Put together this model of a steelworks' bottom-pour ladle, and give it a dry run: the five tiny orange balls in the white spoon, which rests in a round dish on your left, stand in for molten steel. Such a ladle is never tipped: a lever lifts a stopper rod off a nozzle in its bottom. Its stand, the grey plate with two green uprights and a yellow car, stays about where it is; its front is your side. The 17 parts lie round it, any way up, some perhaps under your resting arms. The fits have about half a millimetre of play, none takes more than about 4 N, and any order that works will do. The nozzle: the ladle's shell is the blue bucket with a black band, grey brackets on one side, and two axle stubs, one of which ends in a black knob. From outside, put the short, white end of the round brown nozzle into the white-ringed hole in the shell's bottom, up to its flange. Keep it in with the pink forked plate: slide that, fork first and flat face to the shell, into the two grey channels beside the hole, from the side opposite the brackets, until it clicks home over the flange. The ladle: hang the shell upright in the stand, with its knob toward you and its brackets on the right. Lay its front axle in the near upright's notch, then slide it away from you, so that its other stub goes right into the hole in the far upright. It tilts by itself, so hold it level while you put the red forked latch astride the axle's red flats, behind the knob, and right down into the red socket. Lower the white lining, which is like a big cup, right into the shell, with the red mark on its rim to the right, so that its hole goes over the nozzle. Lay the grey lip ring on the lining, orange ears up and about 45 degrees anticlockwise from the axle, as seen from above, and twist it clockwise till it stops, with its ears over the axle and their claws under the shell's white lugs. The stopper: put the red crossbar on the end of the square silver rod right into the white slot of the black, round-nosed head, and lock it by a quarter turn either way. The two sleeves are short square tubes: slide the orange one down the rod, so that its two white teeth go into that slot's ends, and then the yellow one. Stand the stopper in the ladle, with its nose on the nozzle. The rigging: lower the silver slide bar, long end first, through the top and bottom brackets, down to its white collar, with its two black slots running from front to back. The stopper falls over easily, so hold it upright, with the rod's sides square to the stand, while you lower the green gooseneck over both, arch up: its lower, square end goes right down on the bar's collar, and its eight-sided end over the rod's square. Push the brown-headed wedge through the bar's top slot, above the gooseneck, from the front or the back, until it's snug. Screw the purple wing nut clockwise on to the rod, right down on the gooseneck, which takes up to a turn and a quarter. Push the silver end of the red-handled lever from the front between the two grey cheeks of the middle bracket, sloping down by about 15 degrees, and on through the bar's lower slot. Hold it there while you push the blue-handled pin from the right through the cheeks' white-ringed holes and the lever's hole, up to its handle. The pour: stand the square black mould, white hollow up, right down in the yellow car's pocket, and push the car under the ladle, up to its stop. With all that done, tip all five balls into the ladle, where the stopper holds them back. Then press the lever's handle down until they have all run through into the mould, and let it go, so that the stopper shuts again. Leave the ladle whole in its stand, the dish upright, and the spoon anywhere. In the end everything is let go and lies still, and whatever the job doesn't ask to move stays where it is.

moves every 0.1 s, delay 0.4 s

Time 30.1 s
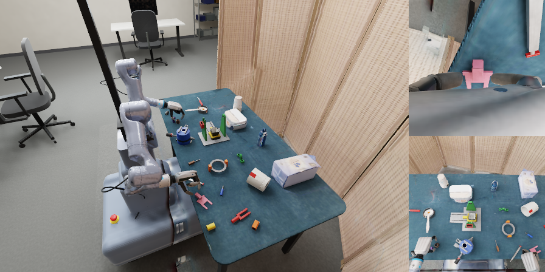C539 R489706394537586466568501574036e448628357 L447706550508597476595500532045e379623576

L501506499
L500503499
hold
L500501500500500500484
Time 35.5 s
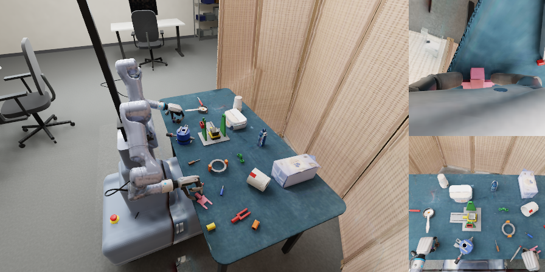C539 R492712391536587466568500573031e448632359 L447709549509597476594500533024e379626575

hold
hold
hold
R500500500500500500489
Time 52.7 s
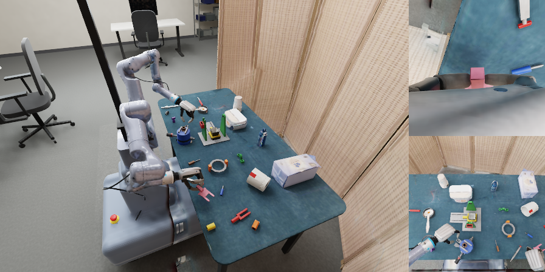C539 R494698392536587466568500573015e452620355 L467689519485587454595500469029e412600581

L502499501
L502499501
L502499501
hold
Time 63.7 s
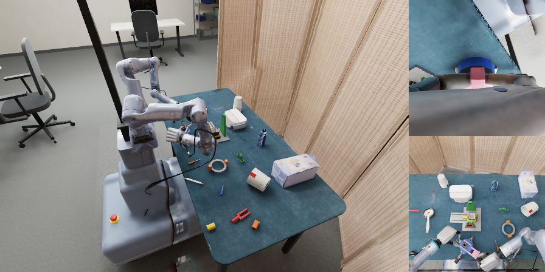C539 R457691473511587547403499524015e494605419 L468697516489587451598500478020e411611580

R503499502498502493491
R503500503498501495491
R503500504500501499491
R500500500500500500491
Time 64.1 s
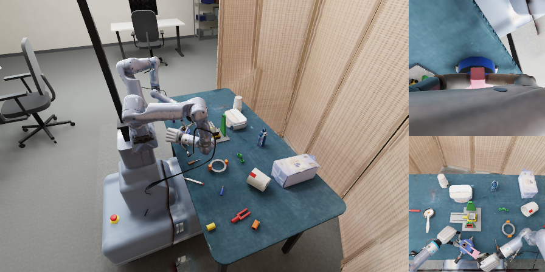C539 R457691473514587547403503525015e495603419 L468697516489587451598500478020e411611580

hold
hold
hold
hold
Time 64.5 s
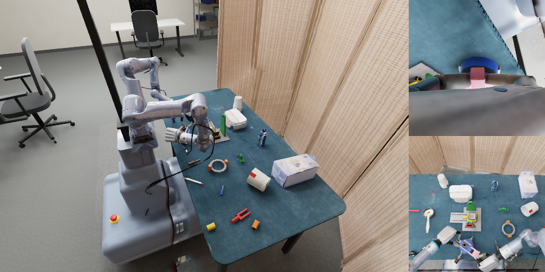C539 R457691473518587545403507525015e495599420 L468697516489587451598500478020e411611580

R500500498
R499500495
R501499495501501504491
R502498497502501507491
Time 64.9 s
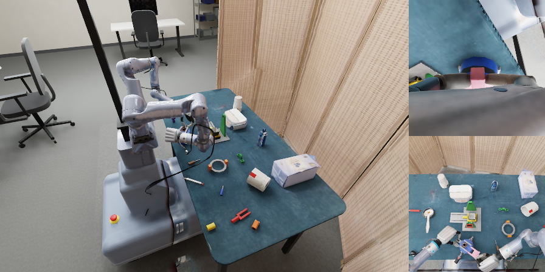C539 R457691473518587545403507525015e495599419 L468697516489587451598500478020e411611580

R500499498502500505491
R498500498
R498500498
R499500498
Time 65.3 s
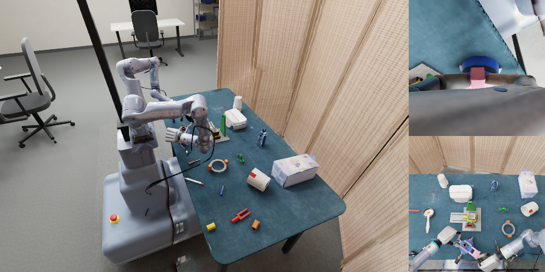C539 R458690472516587547404504526015e495600418 L467697515489586451598500478020e411611580

R499501499
R498501499
R498501499
hold
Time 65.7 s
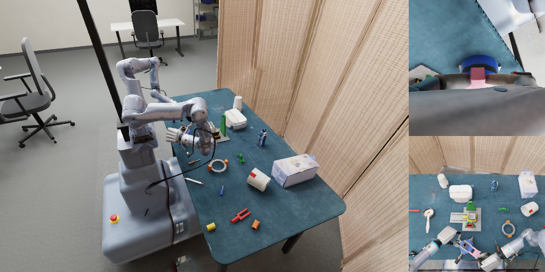C539 R458690472514587548404501526015e495603418 L467697515489586451598500478020e411611580

hold
hold
R500500501
R501500501
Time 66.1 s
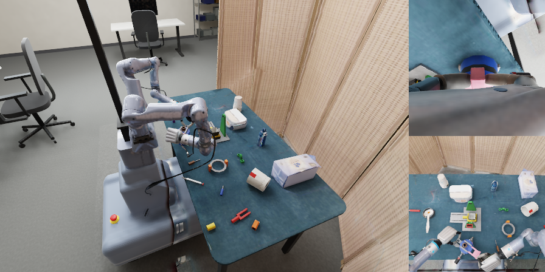C539 R458690472514587548403501526015e495603418 L467697515489586451598500478020e411611580

R501500502
R501500503
R500499503
R501499503
R501499503
R501499504
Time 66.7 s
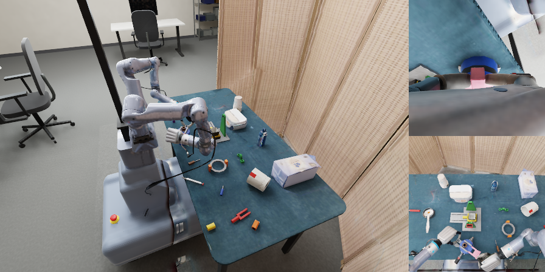C539 R458690472514587547403501526015e495603418 L467697515489586451598500478020e411611580

R501499504
R501498505
R501498505
R501498505
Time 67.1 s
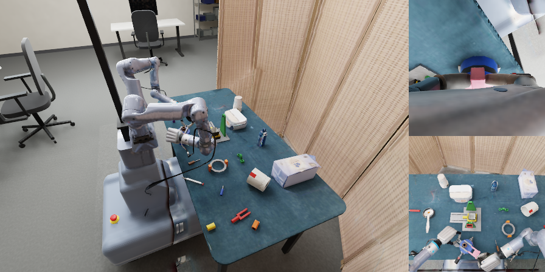C539 R458690472513587547403501526015e495603418 L467697516489587451598500478020e411611580

R500500500500500500491
hold
hold
hold
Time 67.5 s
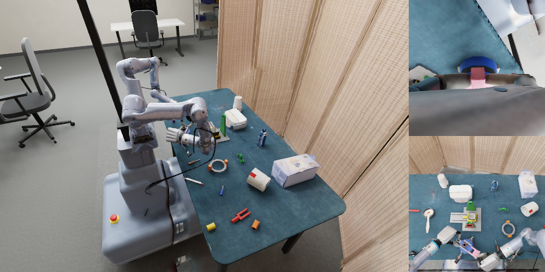C539 R458690473513587547403501525015e495603419 L468697516489587451598500478020e411611580

R500500498
R499500496
R499500496
R500501498501501500491
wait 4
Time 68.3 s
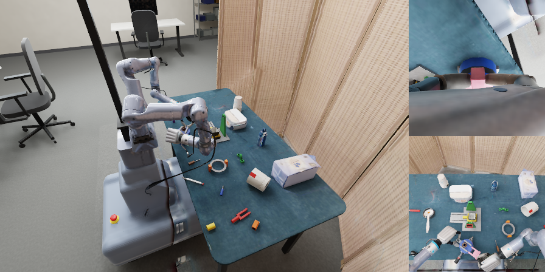C539 R458690472513587547403501526015e495603418 L468697516489587451598500478020e411611580

R500500501
hold
R500500502
R501500503
R501500503
R501500503
R500499502
R500499502
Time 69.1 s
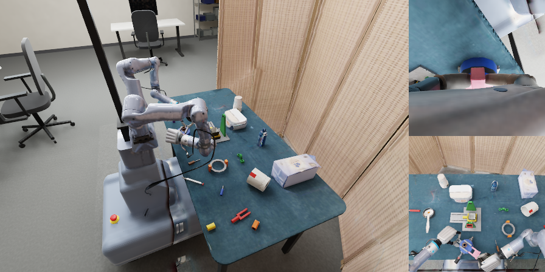C539 R458691472514587548403501526015e495604418 L468697516489587451598500478020e411611580

R500499503
R501499504
R500500500
hold
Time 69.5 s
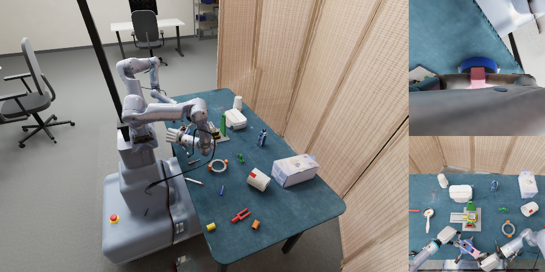C539 R458691473514587548403501526015e495604418 L468697516489587451598500478020e411611580

hold
hold
hold
R499500499
R499500496
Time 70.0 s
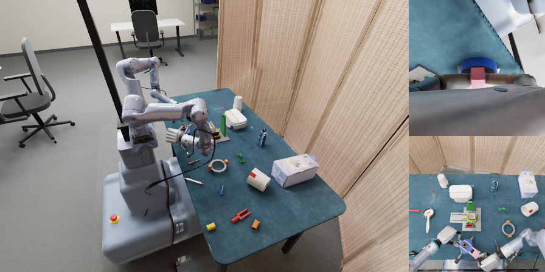C539 R458691473514587548403501526015e495604418 L468697516489587451598500478020e411611580

R499497497499500500491
R499494498
R499496499
hold
hold
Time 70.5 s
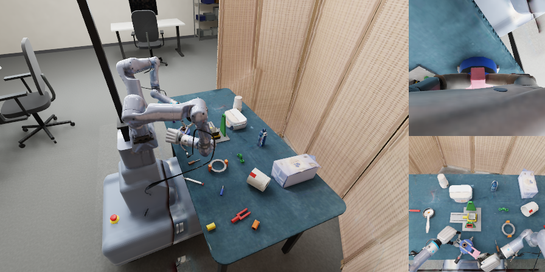C539 R457691472514587548404501526015e495604418 L468697516489587451598500478020e411611580

hold
hold
hold
R501501499
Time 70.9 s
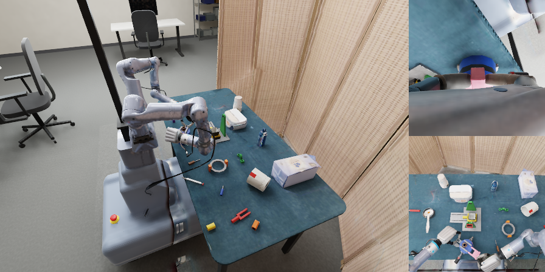C539 R457689472514587547404501526015e495602418 L468697516489587451598500478020e411611580

R501501500
R500501501
R500500502
R500500503
R501500503
R500500503
R500499503
R500499504
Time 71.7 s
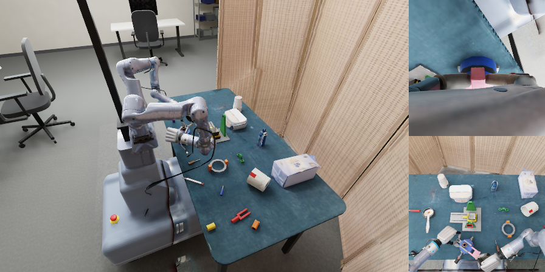C539 R457690472514587547403501526015e495602418 L468697516489587451598500478020e411611580

R501500504
R501500504
R500500500
hold
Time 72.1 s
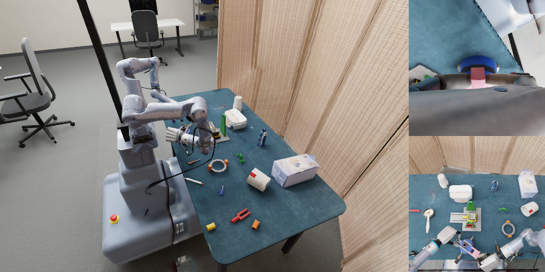C539 R458690473514587547403501526015e495602418 L468697516489587451598500478020e411611580

hold
hold
hold
R499500496
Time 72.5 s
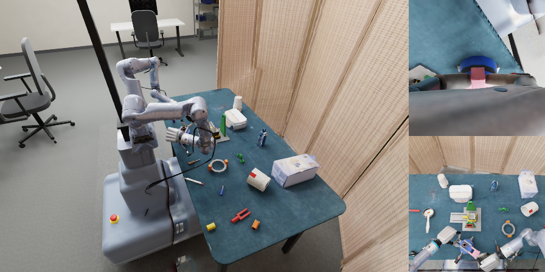C539 R458690473514587547403501526015e495602418 L468697516489587451598500478020e411611580

R498501492
R496504491504502499491
R496507493508504497491
R494510497510506496491
R494510502512508496491
R495510502511508497491
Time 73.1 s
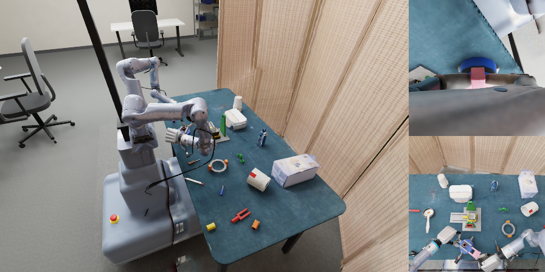C539 R457690471514586549404501527015e495604416 L468697516489587451598500478020e411611580

R497509502509506497491
R498507502507505498491
R497507502507505498491
R497507502508505497491
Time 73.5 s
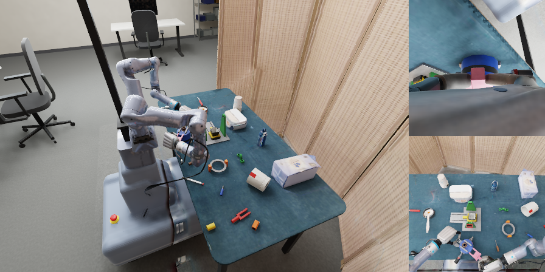C539 R455693470524576560406502535015e494612408 L468697516489587451598500478020e411611580

R496507501508505497491
R497504501505503499491
hold
hold
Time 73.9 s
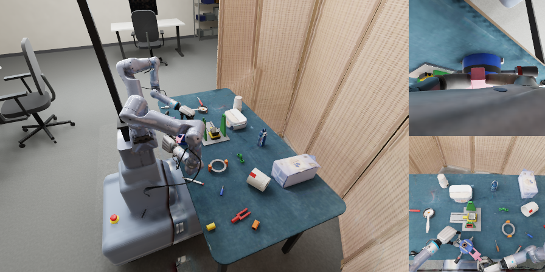C539 R454697471532567567409501542015e491621402 L468697516489587451598500478020e411611580

hold
hold
R503495499494496503491
R505491498489493506491
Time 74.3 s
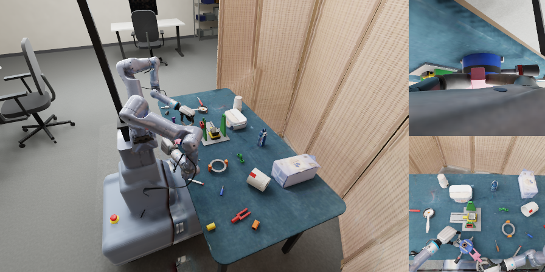C539 R453698471535563569411500546015e488626399 L468697516489587451598500478020e411611580

R508488498488492506491
R506489497487492506491
R507488497487491506491
R507489497487491506491
R507491501491493504491
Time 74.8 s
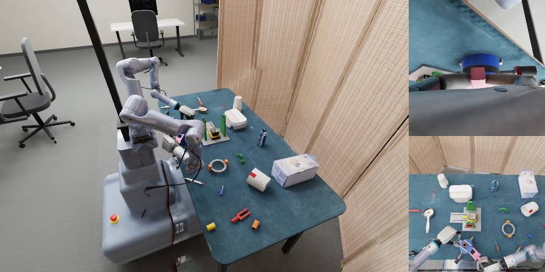C539 R455696471527572564408498540015e491619404 L468697516489587451598500478020e411611580

R506493505493495503491
R503497503496498501491
R502499502
hold
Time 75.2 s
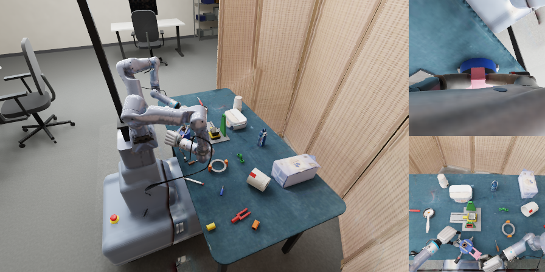C539 R457691471512585552405496530015e494609413 L468697516489587451598500478020e411611580

hold
hold
hold
hold
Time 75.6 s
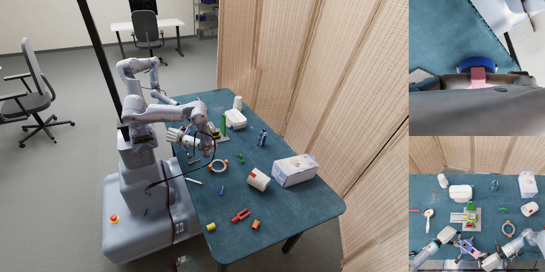C539 R458690472509587548404495527015e495606417 L468697516489587451598500478020e411611580

hold
R501501501
hold
R500500502
R499500502
R500500503
R500500503
R500500503
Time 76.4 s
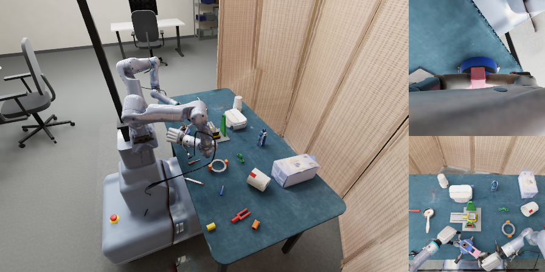C539 R458690472510587548404496527015e495606417 L468697516489587451598500478020e411611580

R500500503
R501500503
R501499504
R501499505
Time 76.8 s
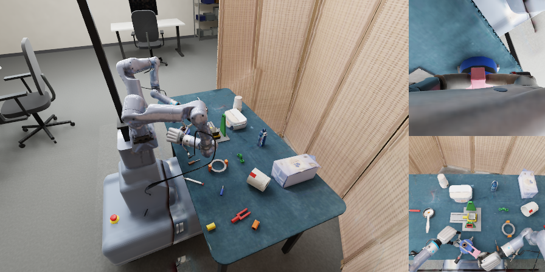C539 R458690472510587548404496527015e495606417 L468697516489587451598500478020e411611580

R500500500
R500500500500500500491
hold
hold
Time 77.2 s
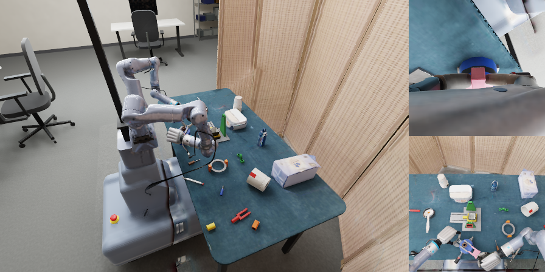C539 R458690473510588547404496527015e495606417 L468697516489587451598500478020e411611580

hold
hold
hold
hold
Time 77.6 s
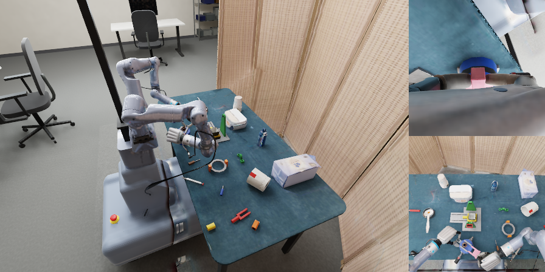C539 R458690473510588547404496527015e495606418 L468697516489587451598500478020e411611580

R500499501
hold
hold
R500498501
R500498501
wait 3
R500498501
hold
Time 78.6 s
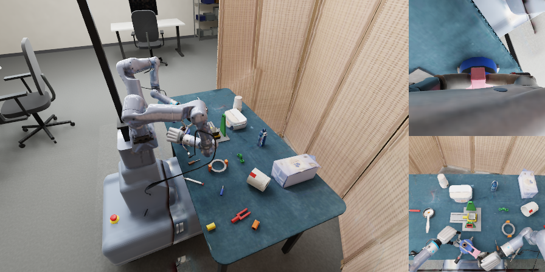C539 R458690473510588547404496527015e495606418 L468697516489587451598500478020e411611580

R500499500
R500499500
R500498499
hold
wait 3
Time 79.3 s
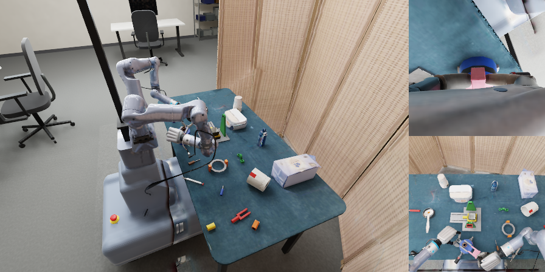C539 R459690473510588547404496527015e495606418 L468697516489587451598500478020e411611580

hold
R500500499
hold
R500500500
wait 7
R500500500501500503491
R501501500502500506491
R500501501501500504491
R499501502
R499501502500500497491
R499501502499500494491
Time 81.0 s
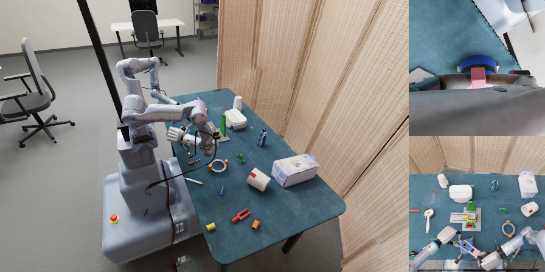C539 R459689473507588548404493527015e495606417 L467697516489587451598500478020e411611580

R500501502498500493491
R501501503498500493491
R501501503499500495491
R502501503
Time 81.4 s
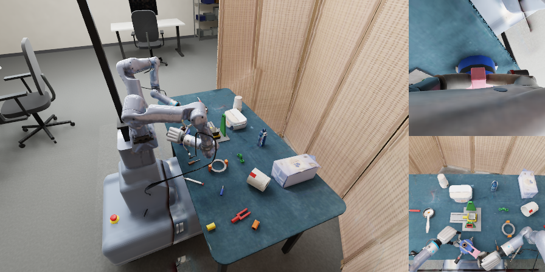C539 R458689473507588548404494526015e494607417 L467697516489587451598500478020e411611580

R502501502501501502491
R502502502502501505491
R501502502502500507491
R501501502502500507491
